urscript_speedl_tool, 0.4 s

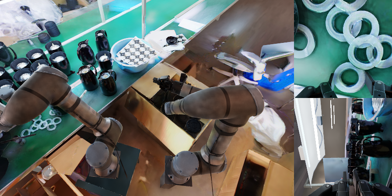R 66 724 623, -90 5 44, 5 100 -2, 16. L -782 1036 523, -1 100 0, -46 0 -89, 62. Camera 1045, 2 83 56, 100 -2 0

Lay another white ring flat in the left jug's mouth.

speedl(in_tool([0.000, 0.000, 0.000, 0.00, 0.00, 0.00]), a=5) # right
rq_move(208) # right
speedl(in_tool([0.000, -0.015, -0.097, 0.00, 0.00, 0.00]), a=5) # left
rq_move(101) # left
